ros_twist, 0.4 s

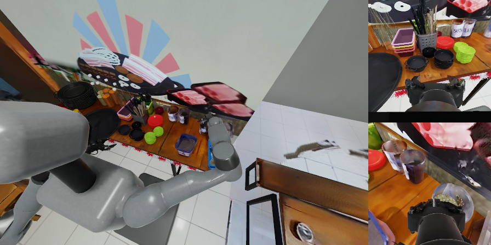R 691 -304 148, 51 34 -79, 66 -74 11, 8. L 294 344 124, 78 -19 -59, -23 -97 0, 89. Camera 12 -367 1018, 58 20 -79, 33 -95 0

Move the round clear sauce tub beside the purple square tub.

right_twist: {linear: {x: -0.156, y: 0.191, z: -0.001}, angular: {x: 0.00, y: 0.00, z: 0.00}}
right_gripper: {position: 0.000}
left_twist: {linear: {x: 0.000, y: 0.000, z: 0.000}, angular: {x: 0.00, y: 0.00, z: 0.00}}
left_gripper: {position: 0.089}
